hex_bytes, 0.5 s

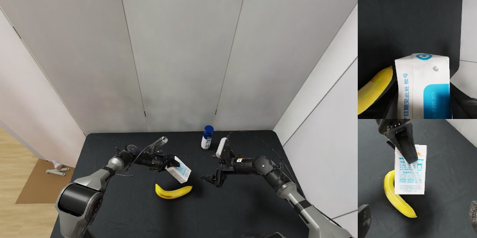R 126 694 334, -70 64 31, 41 1 91, 100. L -16 779 376, 78 62 8, 62 -78 -3, 40. Camera 948, 1 76 64, 100 -1 0

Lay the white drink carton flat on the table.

85581DAF08A381177900086D8937F06DA9298C6FFF
